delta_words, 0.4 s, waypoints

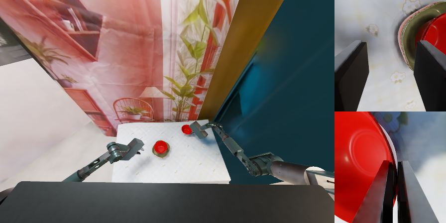R 236 892 516, -28 91 29, 64 41 -65, 2. L -202 785 299, 32 91 25, 71 -41 58, 31. Base. Camera 949, 0 75 66, 100 0 0

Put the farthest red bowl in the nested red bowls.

R left 26 up 36 near 18 tipaway 0 close 2 L left 4 up 1 near 3 tipaway 0 close 2 B500500500
